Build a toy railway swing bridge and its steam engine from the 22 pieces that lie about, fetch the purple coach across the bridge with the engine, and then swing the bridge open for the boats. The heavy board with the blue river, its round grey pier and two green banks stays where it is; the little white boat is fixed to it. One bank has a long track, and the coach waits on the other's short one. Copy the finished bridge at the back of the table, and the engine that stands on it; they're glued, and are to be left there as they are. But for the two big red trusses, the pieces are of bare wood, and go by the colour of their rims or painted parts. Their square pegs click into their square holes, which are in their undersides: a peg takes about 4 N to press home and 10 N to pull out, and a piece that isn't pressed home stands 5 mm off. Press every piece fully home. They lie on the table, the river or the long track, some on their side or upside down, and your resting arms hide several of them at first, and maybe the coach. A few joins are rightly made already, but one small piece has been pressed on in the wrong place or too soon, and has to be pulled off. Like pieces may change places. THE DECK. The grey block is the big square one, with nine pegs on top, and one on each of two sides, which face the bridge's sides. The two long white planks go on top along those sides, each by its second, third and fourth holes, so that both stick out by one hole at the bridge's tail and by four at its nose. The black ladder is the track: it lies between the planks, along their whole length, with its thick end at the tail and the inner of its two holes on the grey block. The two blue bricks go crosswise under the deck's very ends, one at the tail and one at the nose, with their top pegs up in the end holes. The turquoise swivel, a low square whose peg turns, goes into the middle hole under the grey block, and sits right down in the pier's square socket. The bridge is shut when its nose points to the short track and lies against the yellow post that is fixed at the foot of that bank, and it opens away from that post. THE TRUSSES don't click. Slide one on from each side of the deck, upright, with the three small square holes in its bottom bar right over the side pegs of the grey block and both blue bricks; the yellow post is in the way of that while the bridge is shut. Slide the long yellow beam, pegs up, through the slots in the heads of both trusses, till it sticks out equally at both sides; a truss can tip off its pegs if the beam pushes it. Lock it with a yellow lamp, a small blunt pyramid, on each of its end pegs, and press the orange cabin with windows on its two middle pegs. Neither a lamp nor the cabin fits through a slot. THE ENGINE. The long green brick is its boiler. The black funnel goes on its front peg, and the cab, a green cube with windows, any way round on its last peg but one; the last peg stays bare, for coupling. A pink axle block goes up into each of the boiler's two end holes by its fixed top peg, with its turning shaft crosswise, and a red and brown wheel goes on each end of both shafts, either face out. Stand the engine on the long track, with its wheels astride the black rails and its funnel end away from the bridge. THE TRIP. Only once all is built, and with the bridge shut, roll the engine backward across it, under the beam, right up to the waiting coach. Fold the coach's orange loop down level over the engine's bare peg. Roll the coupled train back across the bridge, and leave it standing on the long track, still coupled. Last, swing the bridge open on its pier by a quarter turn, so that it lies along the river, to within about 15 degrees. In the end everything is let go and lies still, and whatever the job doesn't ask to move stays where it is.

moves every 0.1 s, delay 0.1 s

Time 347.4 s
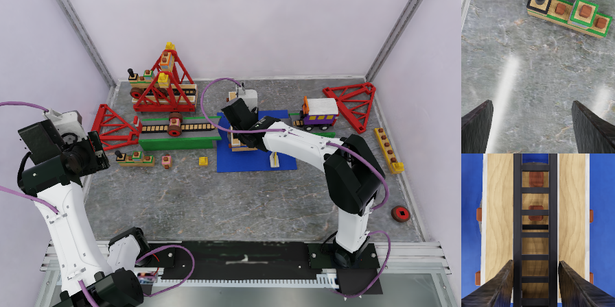C561 R510683381497563578600501504031 L404655336480571568596501528054

R501509496496500498490
R502511495497500498490
R502509495497500499490
R502508496
